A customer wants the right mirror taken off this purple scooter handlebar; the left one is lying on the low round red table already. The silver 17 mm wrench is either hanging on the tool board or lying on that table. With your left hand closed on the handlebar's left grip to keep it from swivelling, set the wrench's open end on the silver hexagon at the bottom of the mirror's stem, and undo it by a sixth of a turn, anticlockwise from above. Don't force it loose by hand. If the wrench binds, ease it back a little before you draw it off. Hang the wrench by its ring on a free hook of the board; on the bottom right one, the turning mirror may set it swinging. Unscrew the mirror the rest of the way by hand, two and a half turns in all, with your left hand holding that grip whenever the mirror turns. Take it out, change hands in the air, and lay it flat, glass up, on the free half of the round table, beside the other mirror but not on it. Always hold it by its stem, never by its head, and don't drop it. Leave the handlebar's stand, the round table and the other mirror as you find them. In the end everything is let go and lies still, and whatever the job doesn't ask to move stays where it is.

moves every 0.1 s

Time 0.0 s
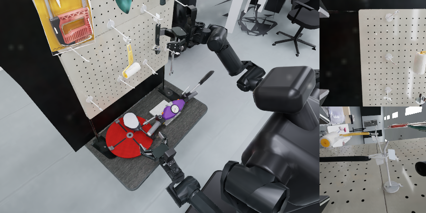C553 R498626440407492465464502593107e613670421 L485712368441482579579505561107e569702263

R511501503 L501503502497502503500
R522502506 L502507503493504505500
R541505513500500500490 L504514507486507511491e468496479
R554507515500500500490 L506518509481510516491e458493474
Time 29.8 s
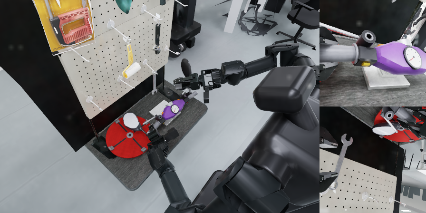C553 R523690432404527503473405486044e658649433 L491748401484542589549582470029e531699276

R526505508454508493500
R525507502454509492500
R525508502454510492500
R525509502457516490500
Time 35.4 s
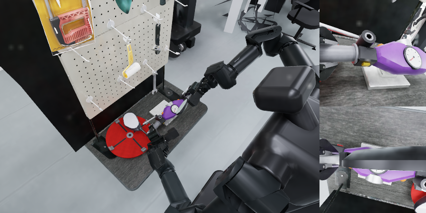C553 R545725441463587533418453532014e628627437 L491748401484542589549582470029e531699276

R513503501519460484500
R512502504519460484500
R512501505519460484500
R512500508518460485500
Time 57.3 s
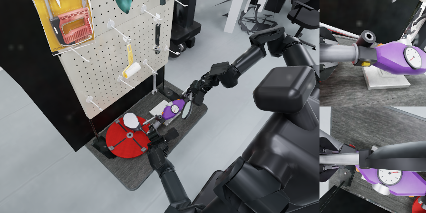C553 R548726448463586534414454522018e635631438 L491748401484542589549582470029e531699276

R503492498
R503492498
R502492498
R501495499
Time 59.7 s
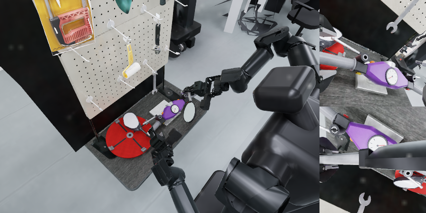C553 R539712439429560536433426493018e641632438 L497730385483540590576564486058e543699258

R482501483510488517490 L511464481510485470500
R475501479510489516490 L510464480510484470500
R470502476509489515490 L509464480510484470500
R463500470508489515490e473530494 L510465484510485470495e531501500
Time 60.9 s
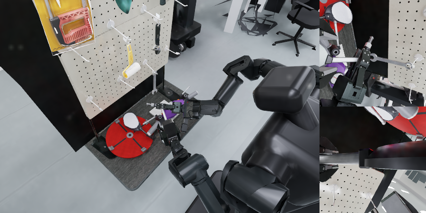C553 R497707409400494508501415447018e611658426 L508708383475533591594484531048e568703266

R489501491502498503490 Le483498487
R495500497
R498499498
hold
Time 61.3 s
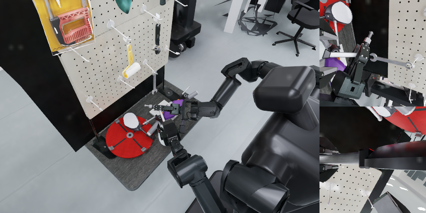C553 R495708407400493507503416446018e609660424 L508708383475533591594484531048e565703264

hold
hold
hold
hold
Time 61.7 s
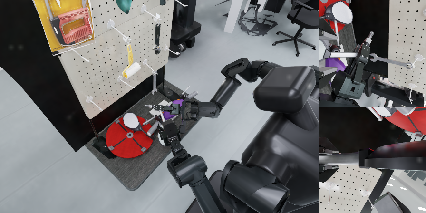C553 R495708407401492507503416446018e609660424 L508708383475534591594484531048e564703264

hold
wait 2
L499502505
L498503510
L496507519499502500493e476502507
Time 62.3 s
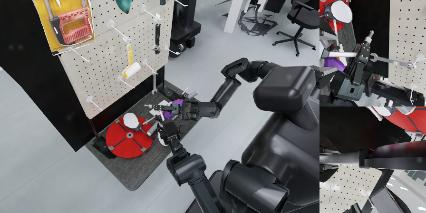C553 R495707407401492507503416446018e609660424 L508709386476534591594484531047e562703265

L495510527499502500493e468502511
L493509526499502501489
L496507524500501501492
L496505518501500500492
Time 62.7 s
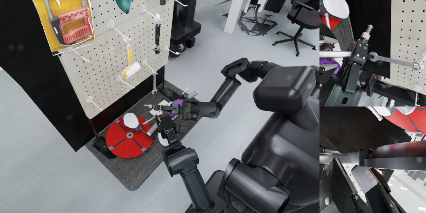C553 R495707407401492507503416446018e609660424 L505713395477534591594485529035e553704270

L498504514500500500495e481498503
L498503508e477497497
L498502505
L500501503500501500468
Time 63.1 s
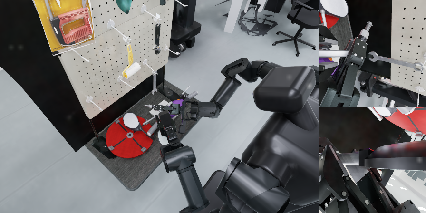C553 R495707407401492507503416446018e609660424 L505714398477535591594485529026e548703271

L500500501501500500468
L500500500500500500481
L500500500500500500488
L500500500500500500488
L500500500500500500488
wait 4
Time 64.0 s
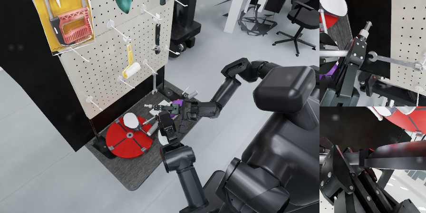C553 R495707407401492507503416446018e609660424 L505714399477534591594485529013e547703271

R500500500500500500528
R500500500500500500528
R500500500500500500521
R500500500500500500506
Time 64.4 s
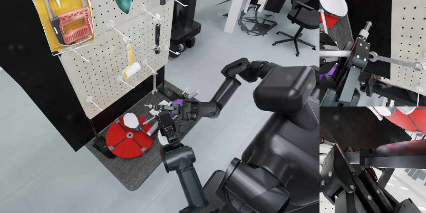C553 R495707407401492507503416446043e609660424 L505714399477534591594485529013e547703271

hold
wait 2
R510501499
R519502499
R537506499500500500506
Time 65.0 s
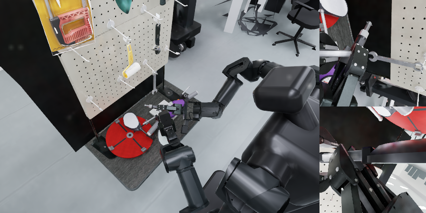C553 R500707407401491507504416446045e612660426 L505714399477534591594485529013e547703271

R549506498500500500506 Le488497494
R548510498499500498507 L491503496497499499490e482496495
R540508498 L481507492494498500490
R527505499 L463510485490494499490
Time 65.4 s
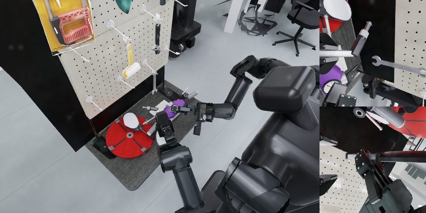C553 R515708406401491507504416446051e621659429 L502716397477538589594485531013e543702270

R517505499 L451514479487492498490
R508502500 L442514477486491498490
R504502500 L442514478485491498490e465489513
R502502500 L443515481485491498490e463487516
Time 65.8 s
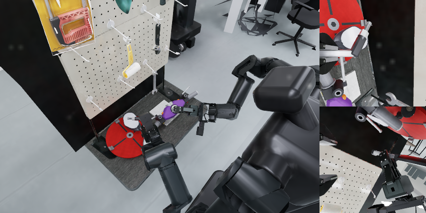C553 R519709405401492507504416446052e623659430 L483724388470558576589489544013e533700275

R502502500 L443515483485492498490
R502502500 L448521495488493498490
R502502500 L450525507491495499490
L458532516493496499490
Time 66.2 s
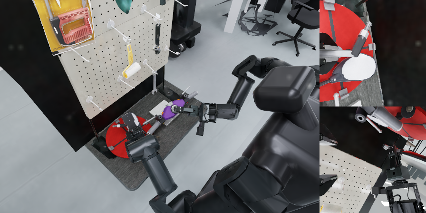C553 R520709405401492507503416446052e623659430 L460735386465572560584496554013e521693287

L460533520493496500490
L468529519494497499490
L472522516496498499490
L480513510497498500490
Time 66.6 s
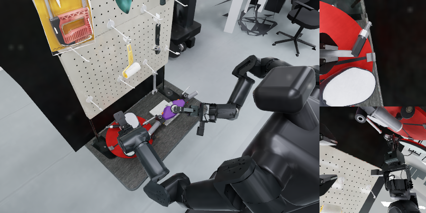C553 R520709405401492507503416446052e624659430 L448747393464576554582499557013e515687300

L486507505498498500490
L492501503
L495499500
L497499499
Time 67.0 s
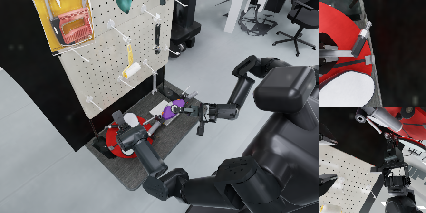C553 R520709405401492507503416446052e624659430 L446748394464577553582499557013e513685303

L497499499
L497499499
L497499499
L498499499
hold
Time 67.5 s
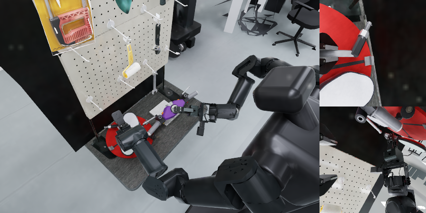C553 R520709405401492507503416446052e624659430 L446748394463577552582500558013e513685303

hold
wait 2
L499503500
L499506500
L500507500
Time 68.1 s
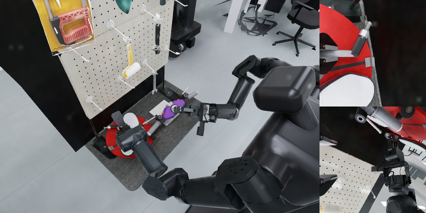C553 R520709405401492507503416446052e624659430 L445749394463577552582500558013e513684303

L500507501
L500507501
L500506500
L500506501499500501490
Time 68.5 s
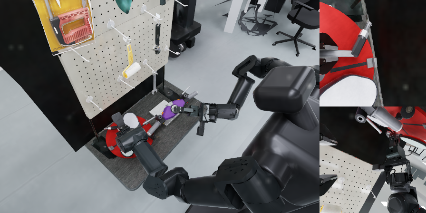C553 R520709405401492507503416446052e624659430 L445752394463577552582500558013e513684304

L499507502e495496501
L500506502e495495500
L497506498
L499507499
